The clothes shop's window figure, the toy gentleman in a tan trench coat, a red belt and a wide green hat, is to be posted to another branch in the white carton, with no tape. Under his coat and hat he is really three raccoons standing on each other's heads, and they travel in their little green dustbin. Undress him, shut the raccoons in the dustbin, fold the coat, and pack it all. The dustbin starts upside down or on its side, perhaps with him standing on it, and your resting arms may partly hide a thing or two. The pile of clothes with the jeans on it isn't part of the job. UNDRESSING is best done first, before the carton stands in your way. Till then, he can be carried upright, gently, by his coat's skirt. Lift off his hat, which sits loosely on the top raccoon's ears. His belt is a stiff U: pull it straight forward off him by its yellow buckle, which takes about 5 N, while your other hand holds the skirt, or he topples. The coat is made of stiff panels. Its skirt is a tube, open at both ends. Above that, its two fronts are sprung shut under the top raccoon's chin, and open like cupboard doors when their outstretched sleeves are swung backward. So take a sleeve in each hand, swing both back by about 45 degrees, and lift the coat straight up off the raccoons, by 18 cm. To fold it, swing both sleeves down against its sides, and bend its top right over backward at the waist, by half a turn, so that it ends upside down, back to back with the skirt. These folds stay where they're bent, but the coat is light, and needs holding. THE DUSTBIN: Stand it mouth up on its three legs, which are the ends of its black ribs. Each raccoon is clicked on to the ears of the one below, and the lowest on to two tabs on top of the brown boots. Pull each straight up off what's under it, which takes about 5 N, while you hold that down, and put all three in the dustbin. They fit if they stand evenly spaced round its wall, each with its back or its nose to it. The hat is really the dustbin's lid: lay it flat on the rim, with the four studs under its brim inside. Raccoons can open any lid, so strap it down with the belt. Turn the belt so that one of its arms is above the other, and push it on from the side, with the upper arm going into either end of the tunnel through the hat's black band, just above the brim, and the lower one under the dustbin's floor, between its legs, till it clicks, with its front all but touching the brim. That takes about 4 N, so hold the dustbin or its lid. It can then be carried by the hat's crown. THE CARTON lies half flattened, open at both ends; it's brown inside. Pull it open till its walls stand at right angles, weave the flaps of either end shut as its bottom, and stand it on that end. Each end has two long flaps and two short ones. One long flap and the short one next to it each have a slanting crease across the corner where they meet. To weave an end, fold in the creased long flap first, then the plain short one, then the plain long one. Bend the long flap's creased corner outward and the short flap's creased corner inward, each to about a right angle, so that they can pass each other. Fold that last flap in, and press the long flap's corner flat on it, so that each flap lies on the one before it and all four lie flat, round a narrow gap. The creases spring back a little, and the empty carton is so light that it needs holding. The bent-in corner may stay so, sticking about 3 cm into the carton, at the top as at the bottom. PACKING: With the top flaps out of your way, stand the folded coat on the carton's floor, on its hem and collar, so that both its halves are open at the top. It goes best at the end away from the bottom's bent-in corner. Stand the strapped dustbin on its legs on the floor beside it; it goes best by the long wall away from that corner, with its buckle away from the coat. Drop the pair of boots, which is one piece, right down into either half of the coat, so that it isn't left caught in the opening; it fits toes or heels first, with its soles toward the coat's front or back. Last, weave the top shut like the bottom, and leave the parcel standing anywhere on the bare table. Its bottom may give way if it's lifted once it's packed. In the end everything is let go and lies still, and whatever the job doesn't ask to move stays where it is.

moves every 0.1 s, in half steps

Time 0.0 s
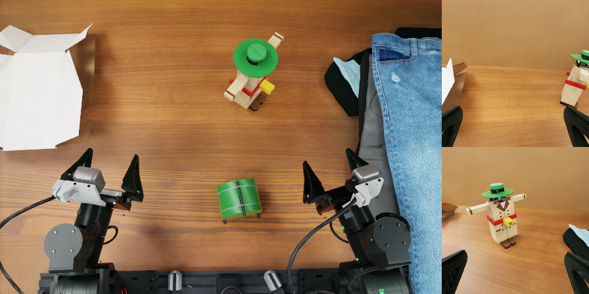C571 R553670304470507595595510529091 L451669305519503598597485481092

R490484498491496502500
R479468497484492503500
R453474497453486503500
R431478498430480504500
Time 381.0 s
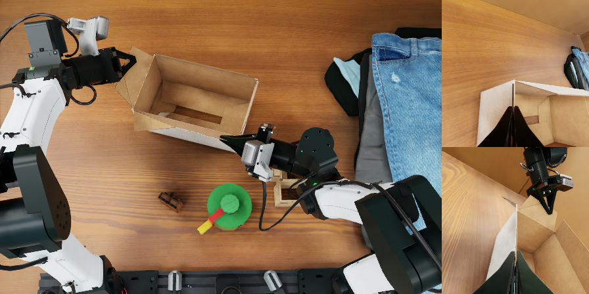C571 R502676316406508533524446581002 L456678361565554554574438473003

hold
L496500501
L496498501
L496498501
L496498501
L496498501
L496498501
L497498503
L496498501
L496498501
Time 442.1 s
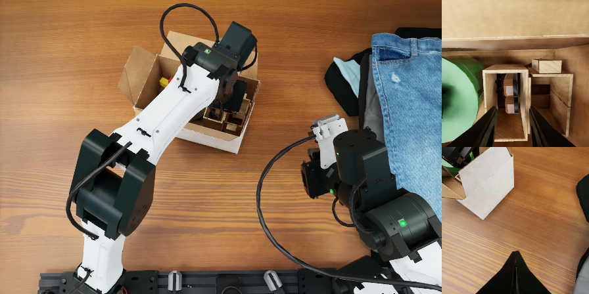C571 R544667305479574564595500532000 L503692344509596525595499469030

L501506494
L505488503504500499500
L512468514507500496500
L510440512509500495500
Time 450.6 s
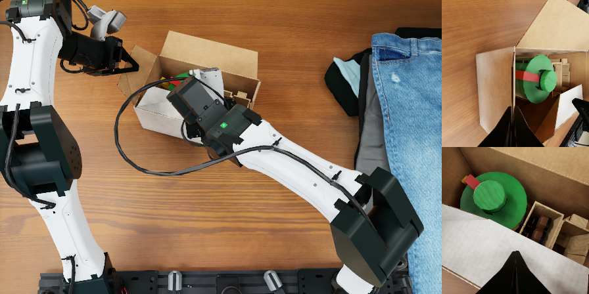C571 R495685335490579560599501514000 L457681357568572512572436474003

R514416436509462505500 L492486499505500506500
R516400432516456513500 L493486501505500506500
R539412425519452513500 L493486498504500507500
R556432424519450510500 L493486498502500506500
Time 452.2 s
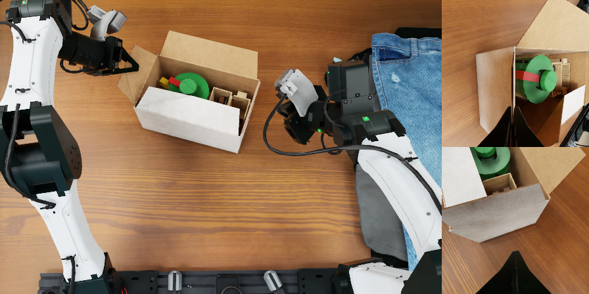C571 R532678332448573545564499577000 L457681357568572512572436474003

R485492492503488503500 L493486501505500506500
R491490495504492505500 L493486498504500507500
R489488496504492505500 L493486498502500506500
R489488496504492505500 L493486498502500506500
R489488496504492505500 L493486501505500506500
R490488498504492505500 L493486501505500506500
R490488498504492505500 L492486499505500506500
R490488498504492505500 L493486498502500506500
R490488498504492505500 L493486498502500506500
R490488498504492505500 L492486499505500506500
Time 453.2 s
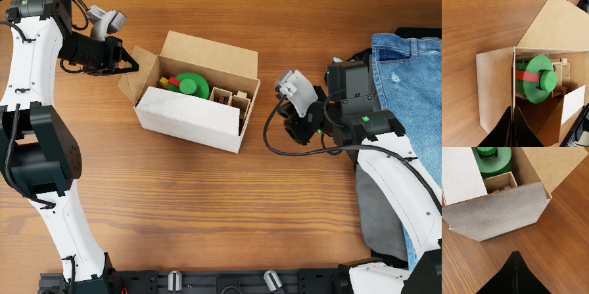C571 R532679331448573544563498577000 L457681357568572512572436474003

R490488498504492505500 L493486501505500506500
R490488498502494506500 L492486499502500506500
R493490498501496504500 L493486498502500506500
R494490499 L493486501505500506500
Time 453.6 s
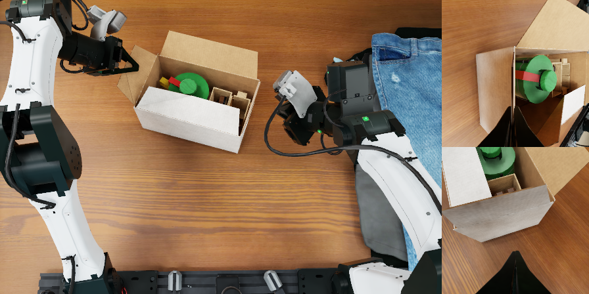C571 R531678331446572543562499579000 L457681357568572512572436474003

R496490501 L493486501505500506500
R496490501 L493486501505500506500
R496490501 L492486499502500506500
R496490501 L493486498502500506500
R497490503 L493486501505500506500
R498492501 L493486501505500506500
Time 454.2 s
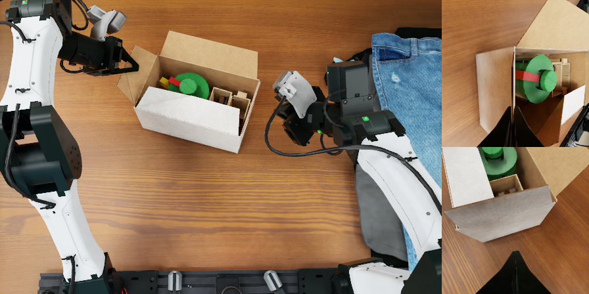C571 R531678331445572543561500579000 L457681357568572512572436474003

R500492503 L493486501505500506500
R500492503 L493486498502500506500
R501492504 L493486498502500506500
R501492504 L493486501505500506500
R491472520510500502500 L493486501505500506500
R483452535517498504500 L492486499505500506500
R467454541515498503500 L493486498502500506500
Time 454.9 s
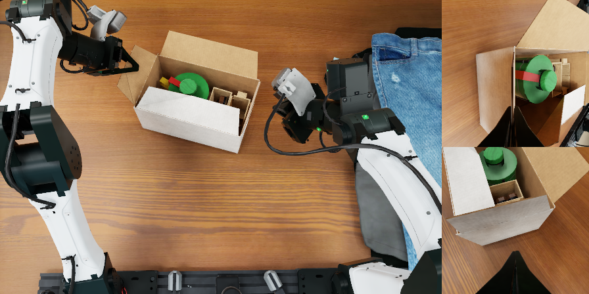C571 R530677332444571544561499579000 L457681357568572512572436474003

R454466541513496503500 L493486498502500506500
R449482535 L492486499505498506500
R449490535501502502500 L493486501505500506500
R450488537500506500500 L493486498502500506500
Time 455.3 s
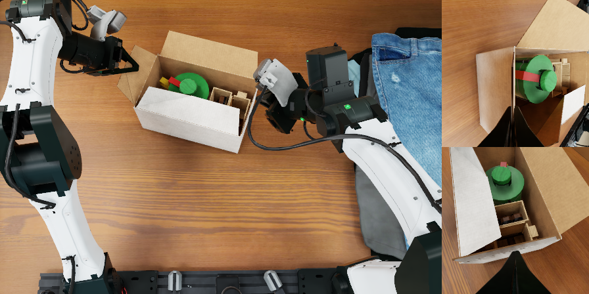C571 R521674336441569543556496583000 L457681357568572512572436474003

R449488535500508497500 L493486498502498506500
R450496534499510496500 L493486501505500506500
R453504531498510494500 L493486498502500506500
R460518531496510493500 L493486498502498506500
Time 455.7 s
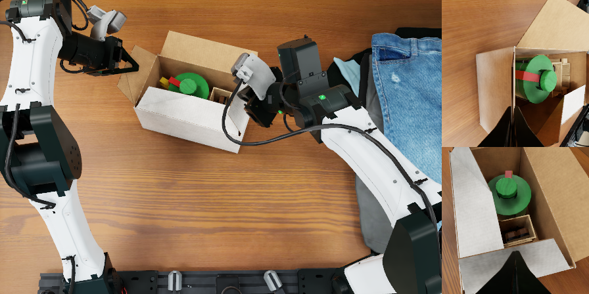C571 R511676339442571540554497584000 L457681357568572512572436474003

R466526531498510491500 L493486501505500506500
R481550518494510490500 L492486499504500507500
R494568505491510489500 L493486498502500506500
R503556503492510491500 L492486499505500506500
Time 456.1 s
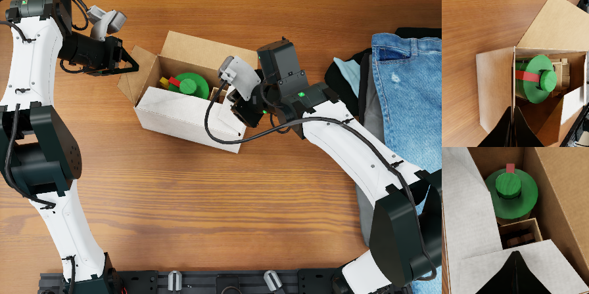C571 R506682340445574538555498584000 L457681357568572512572436474003

R508546501494510492500 L493486501505498506500
R513538497491510492500 L493486498502500506500
R515538493491510492500 L493486498502500506500
R519496505499506498500 L492486499504498507500
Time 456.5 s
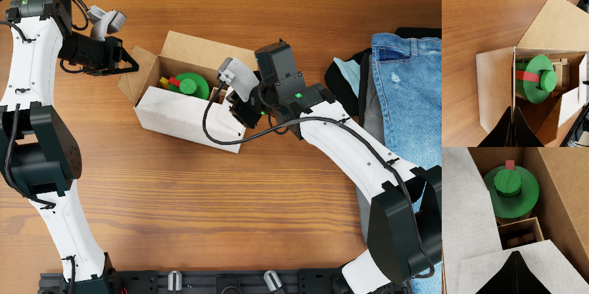C571 R506684340445575538555498583000 L457681357568572512572436474003

R523456515508504506500 L493486501505498506500
R532422520515498511500 L493486498502500506500
R540388523520494517500 L493486498502500506500
R548380548525488524500 L493486498502500506500
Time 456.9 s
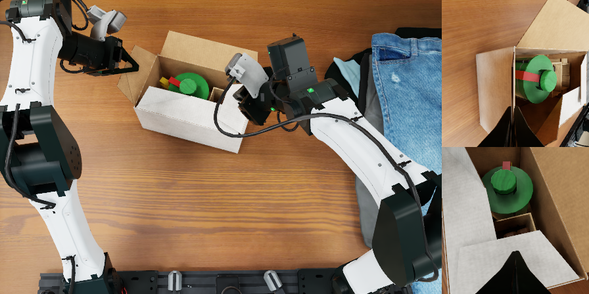C571 R510681341444574537555500584000 L457681357568572512572436474003

R551388567527482529500 L493486501505498506500
R557410580526478531500 L493486501505500506500
R556432586523474530500 L493486498502498506500
R548462595519472529500 L493486498502500506500
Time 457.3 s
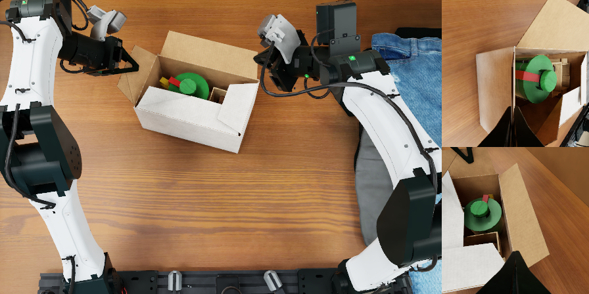C571 R521665356430558541548497587000 L457681357568572512572436474003

R542474600519472529500 L493486498502500506500
R535488601519474526500 L492486499505498506500
R532498598518474524500 L493486501505498506500
R517526580515474521500 L493486498502500506500
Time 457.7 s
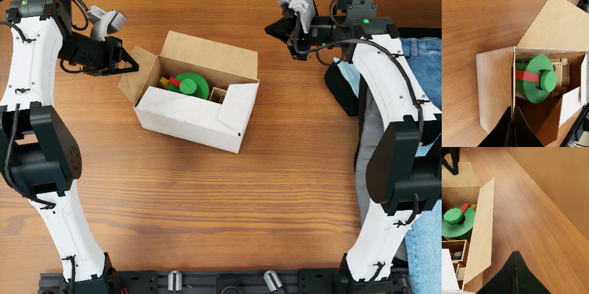C571 R526666374419546536538496592000 L457681357568572512572436474003

R504548567517476517500 L493486498502500506500
R471586522506474513500 L493486498502500506500
R449610488499474508500 L493486501505498506500
R454588476498480507500 L493486501505498506500
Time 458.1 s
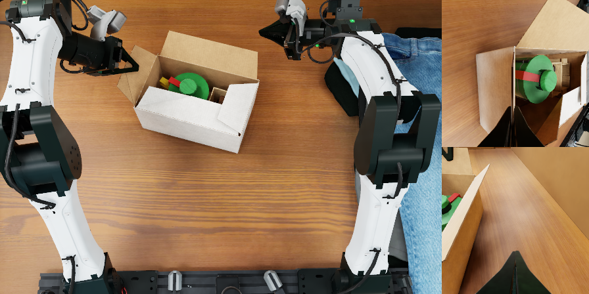C571 R525678379413540529529495595000 L457681357568572512572436474003

R457570468495484504500 L493486498502498506500
R479548478493494501500 L493486498502500506500
R499538493492504496500 L493486498502500506500
R506530498492506496500 L492486499502498506500
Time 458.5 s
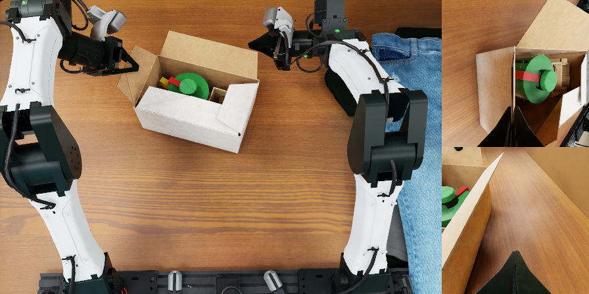C571 R519685376411539523524496597000 L457681357568572512572436474003

R504526499492504496500 L493486501505500506500
R506522501492504496500 L493486501505500506500
R506520501493504498500 L493486498502500506500
R504520502495504497500 L493486498502498506500
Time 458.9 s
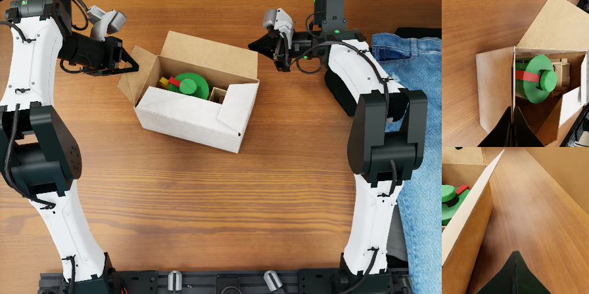C571 R519686375411540523524498597000 L457681357568572512572436474003

R505518503495504497500 L493486501505498506500
R505518503495504497500 L493486501504500507500
R505518503495504497500 L493486498502500506500
R505518503495504497500 L493486498502498506500
R505518503495504497500 L493486501505498506500
R505516503496504498500 L492486499502498506500
R503512503 L493486498502498506500
R501508502 L493486498502500506500
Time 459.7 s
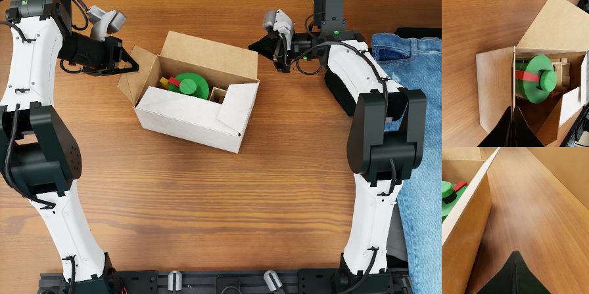C571 R519688376412541523525499597000 L457681357568572512572436474003

R503506500 L493486498502500506500
R503506500 L493486501505498506500
R503506500 L493486501505498506500
R503506500 L493486498502500506500
R503506500 L493486498502500506500
R502506499 L493486498502498506500
R502506499 L493486501505498506500
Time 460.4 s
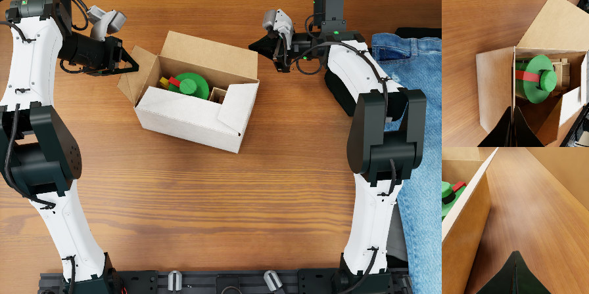C571 R519688376412541523525499597000 L457681357568572512572436474003

R502506499 L492486499502498506500
R502504499 L493486498502500506500
R502504499 L493486498502500506500
R502504499 L493486501505498506500
R498486494504500499500 L493486501505500506500
R495466491510500499500 L493486498502498506500
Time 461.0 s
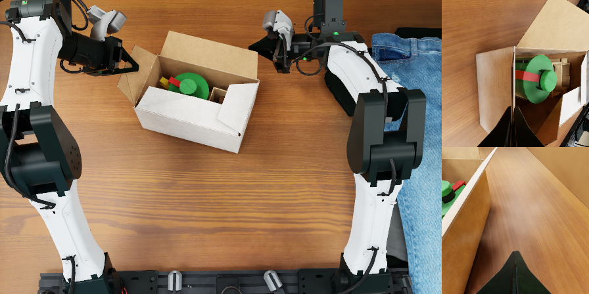C571 R519688376412541523525499597000 L457681357568572512572436474003

R489458478508500501500 L493486498502498506500
R483442464510500499500 L493486498502500506500
R478420455506502495500 L493486498502500506500
R476406455506504492500 L493486501504498507500
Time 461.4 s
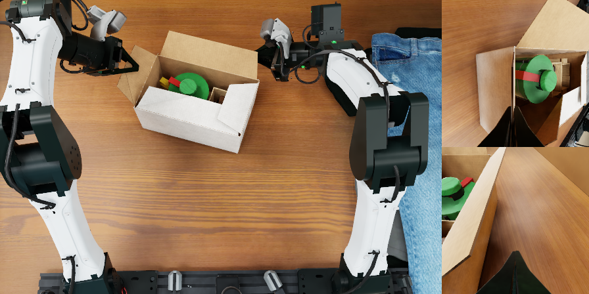C571 R519690371413543523526501596000 L457681357568572512572436474003

R477402457507506489500 L493486501505498506500
R483410457504508486500 L493486498502500506500
R480424451501508486500 L493486498502500506500
R478430445502508483500 L494486499502498506500
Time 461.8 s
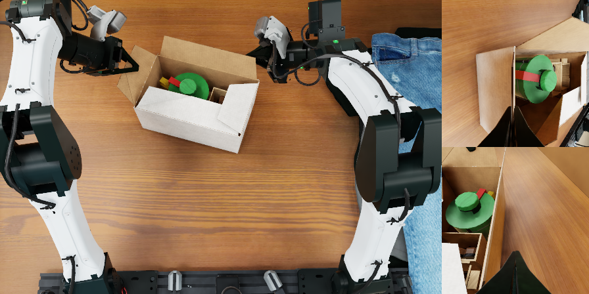C571 R516680363418551526530501595000 L457681357568572512572436474003

R477446441500510482500 L493486501505498506500
R478456440502510480500 L493486501504498507500
R480474441500512479500 L493486498502500506500
R481490440498512478500 L493486498502500506500
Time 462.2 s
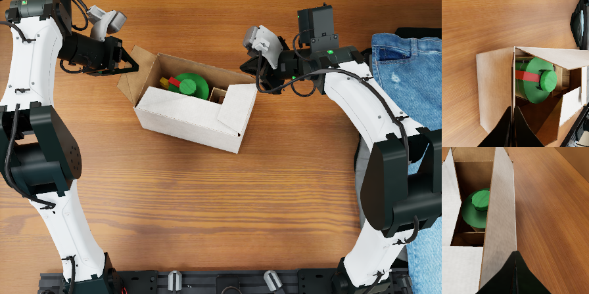C571 R513678355426560529535499594000 L457681357568572512572436473003

R480502449498512478500 L494486499502498506500
R482510460498512478500 L493486501505498506500
R488528473496512483500 L493486501502498506500
R490546479493508485500 L493486498502498506500
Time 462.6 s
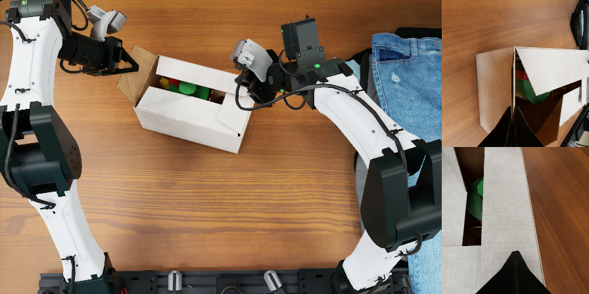C571 R511682350433568531540497592000 L457681357568572512572436473003

R496542483494506490500 L493486498502498506500
R498534486494504492500 L493486498502498506500
R498528486495502494500 L493486498502498506538
R498526486495500494500 L493486498502498506538
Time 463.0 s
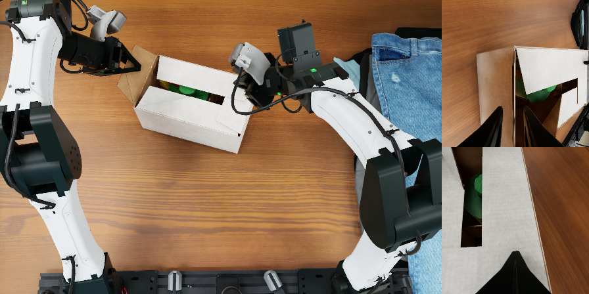C571 R511684350435569532542497591000 L457681357568572512572436473030

R498522486495500494500 L493486498502498506520
R498516486495500494500 L496484498
R496496493499500496500 L497484500
R494476499505500496500 L499482498
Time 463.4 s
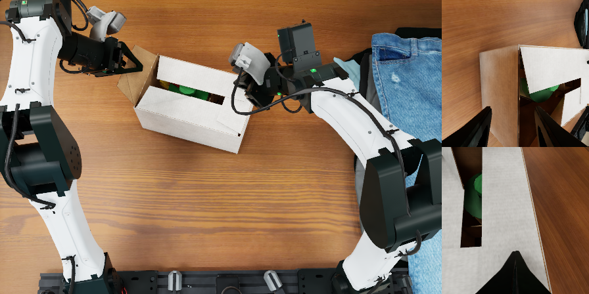C571 R511684350435569532542497591000 L456682357567574512573437474040

R494470499505500496500 L499480498
R494464502507500496500 L499480498
R494464502507500499500 L496468493502494499500
R494464502508500501500 L494456487499490498500
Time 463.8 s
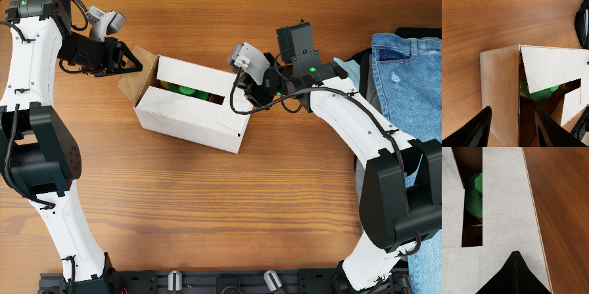C571 R511684350436570532542497591000 L456681357567574512574437475040

R498494491500500497500 L491458476492486496500
R500524482492500494500 L489466468486482496500
R500522482493500495500 L488478463479482494500
R500522482493500495500 L489484462476482494500
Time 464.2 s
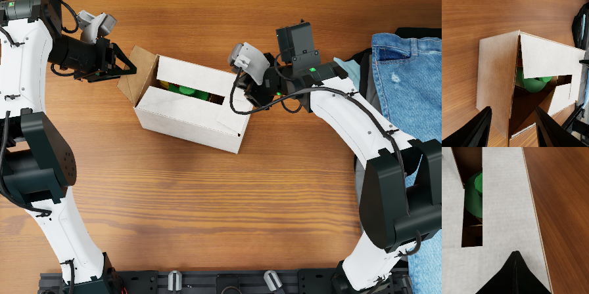C571 R511684350436570532542497591000 L454678353567574511574435485040

R500522482493500495500 L493486472482484494500
R500520482493500495500 L496484480489488496500
R502520483493500495500 L501492489495494497500
R500520482493500495500 L503504495496500495500
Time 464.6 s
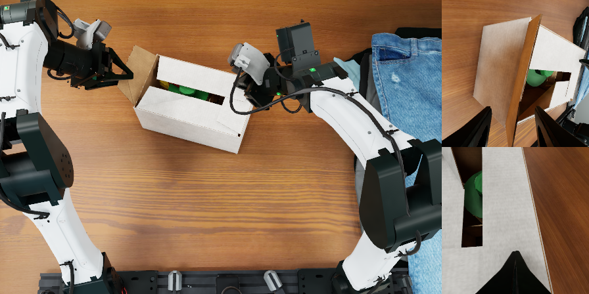C571 R511684350436570532542497591000 L452679350567573509574433496040

R500520482493500495500 L503502497
R500520482493500495500
R500520482493498495500
R500520482493498495500
R502520483493498495500
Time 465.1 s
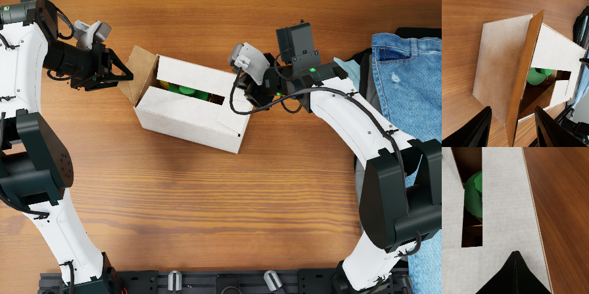C571 R511684350436570532542497591000 L452679349568573508574432497040

R502520483493498495500
R500518484493498495500
R500518484496498495500
R500518484496498495500
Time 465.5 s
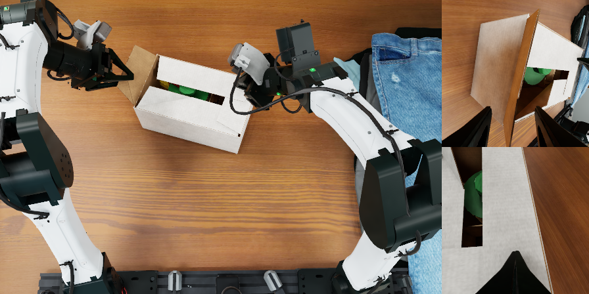C571 R511684350436570532542497591000 L453679349568572508573432496040

R502520483493498495500 L500504503
R502520483493498495500 L500504503
R500518484493498495500
R500518484493498495500
R500518484496498495500
R500518484496498495500
R500518484493498495500
R502520483493498495500
R500518484493498495500
R500518484493498495500 L498494504496492501500
R500518484493500495500 L496488508490484501500
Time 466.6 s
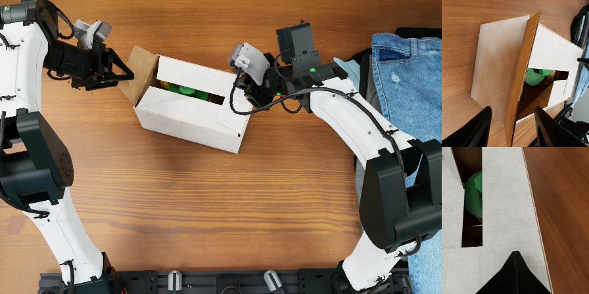C571 R511684350436570532542497591000 L453678350569572508573431497040

R500518484496498495500 L496484511480470498500
R500518484496498495500 L496482511469460497500
R502520483493498495500 L497486505455450493500
R502520483493498495500 L498490504451446491500
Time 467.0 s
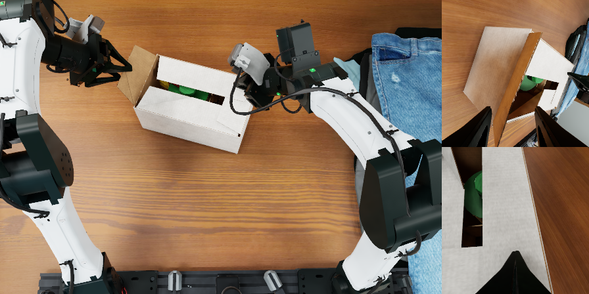C571 R511684350436570532542497591000 L452675351568572511570431517040

R500518484493498495500 L499498498444442489500
R500518484493498495500 L499500498441440489500
R500518484493498495500 L499498498441440489500
R500518484493498495500 L499496498443440491500
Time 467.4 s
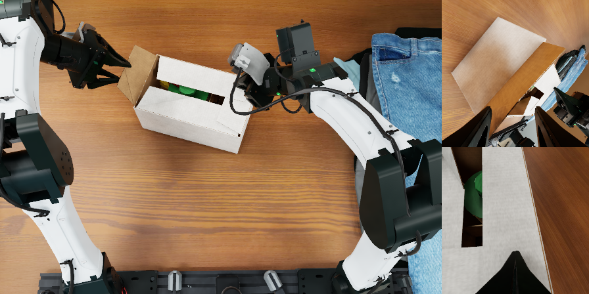C571 R511684350436570532542497591000 L452675352568572511558437552040

R500518484496498495500 L499496498443440491500
R500518484493498495500 L499494498441438489500
R501518486493500495500 L510496499443442491500
R501518486496498495500 L523496499443446491500
